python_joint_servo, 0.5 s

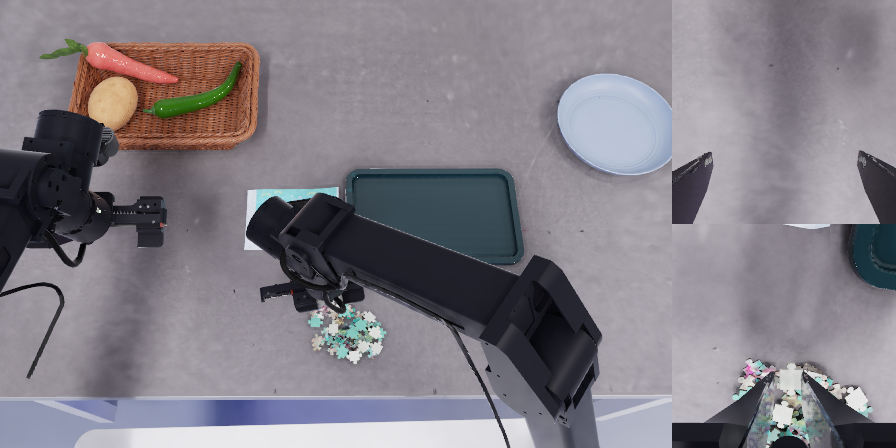R joints 51 117 90 -63 6 43, 252 -13 36, 5 -7 -100, 14 -99 7, 16. L joints -7 86 73 -62 -2 -7, 312 264 139, 24 0 -97, -1 -100 0, 87. Camera -4 -3 848, 41 -2 -91, -3 -100 1
right.servo_j([0.894, 2.050, 1.567, -1.094, 0.098, 0.753])
right.gripper.move(0.016)
left.servo_j([-0.121, 1.504, 1.272, -1.088, -0.042, -0.130])
left.gripper.move(0.087)

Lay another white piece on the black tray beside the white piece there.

right.servo_j([0.684, 2.047, 1.566, -1.074, 0.052, 0.327])
right.gripper.move(0.015)
left.gripper.move(0.088)
